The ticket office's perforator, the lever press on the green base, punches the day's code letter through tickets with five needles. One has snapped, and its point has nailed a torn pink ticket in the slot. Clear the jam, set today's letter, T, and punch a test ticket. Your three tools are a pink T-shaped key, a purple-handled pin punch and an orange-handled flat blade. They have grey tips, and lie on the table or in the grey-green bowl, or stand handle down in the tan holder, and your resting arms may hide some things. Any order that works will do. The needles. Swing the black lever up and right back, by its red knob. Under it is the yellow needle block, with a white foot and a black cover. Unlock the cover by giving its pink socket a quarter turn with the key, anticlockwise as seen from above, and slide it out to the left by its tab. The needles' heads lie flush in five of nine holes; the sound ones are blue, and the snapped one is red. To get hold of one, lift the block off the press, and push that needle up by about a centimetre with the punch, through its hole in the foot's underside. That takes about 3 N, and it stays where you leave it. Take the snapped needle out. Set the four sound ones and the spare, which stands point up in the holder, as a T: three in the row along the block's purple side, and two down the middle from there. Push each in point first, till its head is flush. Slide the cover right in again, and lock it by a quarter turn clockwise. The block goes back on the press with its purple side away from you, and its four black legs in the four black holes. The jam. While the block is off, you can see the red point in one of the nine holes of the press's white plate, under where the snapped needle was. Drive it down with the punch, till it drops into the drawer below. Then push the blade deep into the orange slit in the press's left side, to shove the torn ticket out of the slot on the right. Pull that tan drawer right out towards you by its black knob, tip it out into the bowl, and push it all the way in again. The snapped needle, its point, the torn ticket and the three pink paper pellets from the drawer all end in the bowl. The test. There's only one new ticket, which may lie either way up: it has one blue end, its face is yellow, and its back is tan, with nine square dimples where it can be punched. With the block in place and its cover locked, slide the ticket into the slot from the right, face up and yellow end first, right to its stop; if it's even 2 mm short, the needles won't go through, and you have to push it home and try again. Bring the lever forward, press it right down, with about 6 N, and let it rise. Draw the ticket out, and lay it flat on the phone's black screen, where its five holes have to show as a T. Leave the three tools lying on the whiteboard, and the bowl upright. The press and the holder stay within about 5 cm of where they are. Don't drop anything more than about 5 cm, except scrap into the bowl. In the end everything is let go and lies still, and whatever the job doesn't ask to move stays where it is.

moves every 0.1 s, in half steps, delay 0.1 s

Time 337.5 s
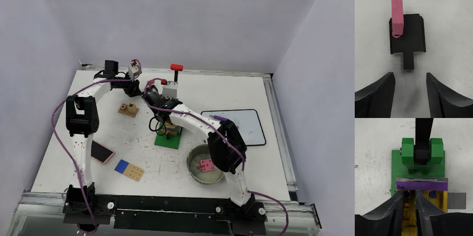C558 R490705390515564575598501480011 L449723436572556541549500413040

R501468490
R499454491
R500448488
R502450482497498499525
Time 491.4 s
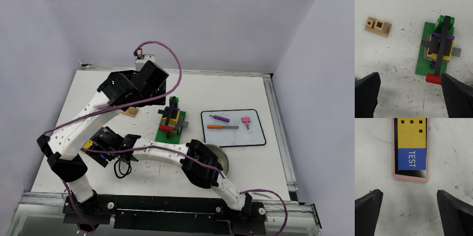C558 R423708342434565538549499587070 L471654372498564577600504499078

R494502506
R496504505
R496504505
R498506504
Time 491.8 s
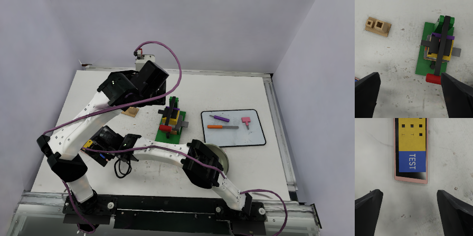C558 R423708342434564538549499587070 L471654372498564577600504499078

R498506504
R498506504
R499506503
R499506503
R499506503
R499506503
R498506501
R498506501
R498506501
R498504501
hold
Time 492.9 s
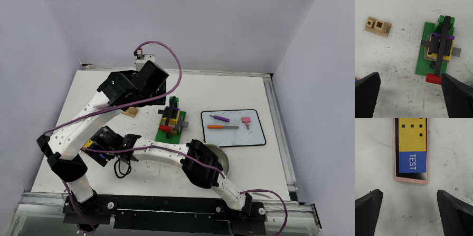C558 R423708342434565538549499587070 L471654372498564577600504499078

hold
hold
hold
hold
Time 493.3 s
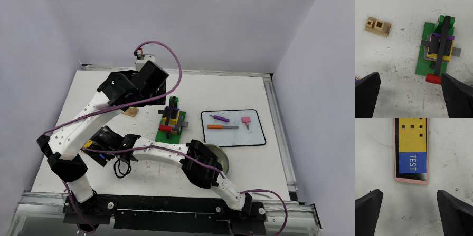C558 R422708342434565538549499587070 L471654372498564577600504499078

hold
hold
hold
hold
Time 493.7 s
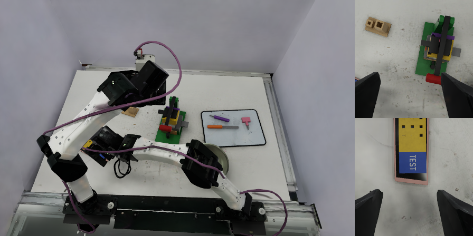C558 R422708342434565538549499587070 L471654372498564577600504499078

done
